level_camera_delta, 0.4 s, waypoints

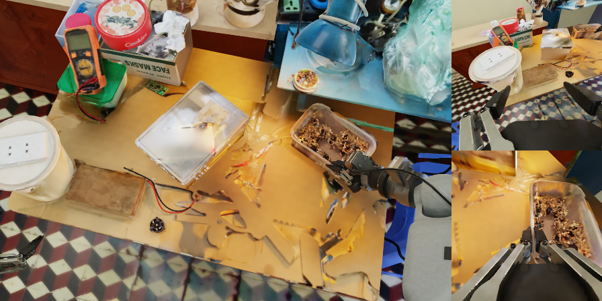R 271 941 345, -50 71 49, 62 -10 78, 8. L -419 796 163, 37 58 73, 88 4 -48, 100. Camera 992, 0 93 38, 100 0 0

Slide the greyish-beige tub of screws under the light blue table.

R507497516501548500492
